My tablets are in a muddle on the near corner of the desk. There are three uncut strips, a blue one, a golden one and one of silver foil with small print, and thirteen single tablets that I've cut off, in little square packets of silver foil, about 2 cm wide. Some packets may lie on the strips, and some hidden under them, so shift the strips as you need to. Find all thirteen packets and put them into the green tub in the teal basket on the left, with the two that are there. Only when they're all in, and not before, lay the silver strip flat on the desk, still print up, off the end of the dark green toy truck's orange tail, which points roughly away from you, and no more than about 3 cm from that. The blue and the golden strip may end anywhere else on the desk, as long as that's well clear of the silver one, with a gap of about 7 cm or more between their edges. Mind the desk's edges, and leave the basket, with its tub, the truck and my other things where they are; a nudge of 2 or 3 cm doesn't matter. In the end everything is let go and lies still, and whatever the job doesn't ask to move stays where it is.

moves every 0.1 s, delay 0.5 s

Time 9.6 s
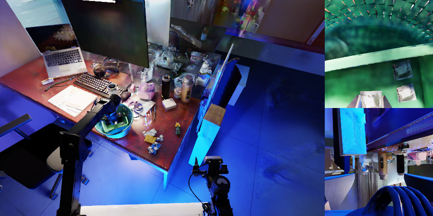C548 R553684328498527596400498498088 L427696391491596526597502526021

L502492504
L502492504
L502494503
L502495502
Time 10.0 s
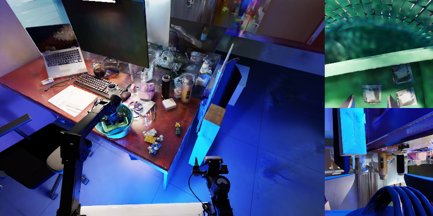C548 R553684328498527596400498498088 L427697392491596527597502526031

L502498501
hold
hold
hold
hold
